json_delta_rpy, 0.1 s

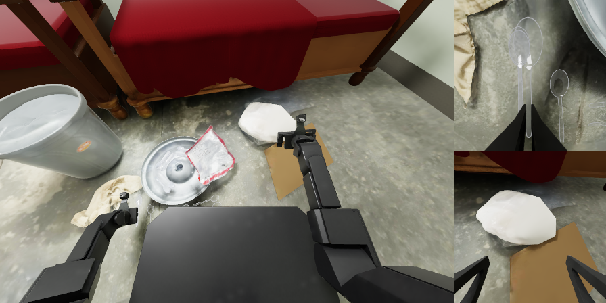R 603 -264 295, 84 -7 -54, 1 -99 14, 99. L 293 466 49, 21 3 -98, 17 -98 1, 6. Base. Camera 218 25 815, 49 -1 -87, 0 -100 1

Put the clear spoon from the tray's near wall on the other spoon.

{"left": {"position": {"x": 1.1, "y": 0.6, "z": -1.0}, "rotation": {"roll": 0.1, "pitch": -0.5, "yaw": -0.3}, "grip": 0.00}}
